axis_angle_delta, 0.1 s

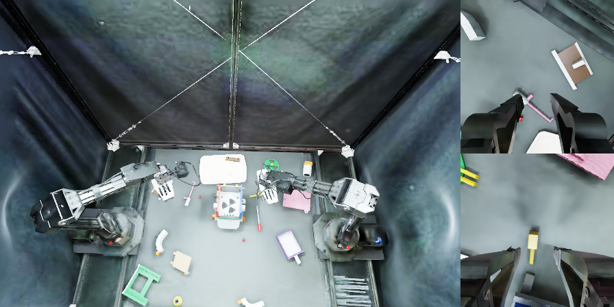R 181 -147 52, 4 4 -100, -95 -29 -5, 40. L 143 272 166, 0 1 -100, 87 50 0, 30. Camera -212 12 1254, 44 -1 -90, 2 -100 2

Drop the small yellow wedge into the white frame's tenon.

right position: 0.5 0.1 -0.1; rotation: -0.40 0.37 -0.84 5.3; gripper: 4.0
left position: 0.3 -0.4 0.4; rotation: -0.76 -0.39 0.52 0.8; gripper: 3.1
